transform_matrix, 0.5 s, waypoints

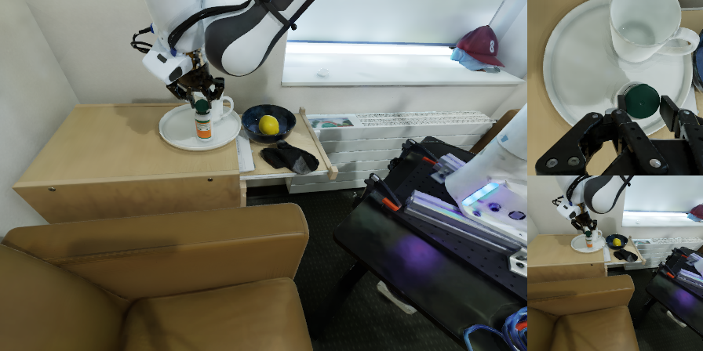R 638 335 168, 34 -27 -90, -62 -79 0, 38. Camera 109 626 509, 47 -50 -73, -68 -73 6
matrix: 0.708 -0.619 0.341 0.638 -0.557 -0.786 -0.270 0.335 0.435 0.001 -0.901 0.168; gripper: 0.038

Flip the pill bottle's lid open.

matrix: 0.498 -0.611 0.615 0.631 -0.381 -0.791 -0.478 0.337 0.779 0.004 -0.627 0.176; gripper: 0.028
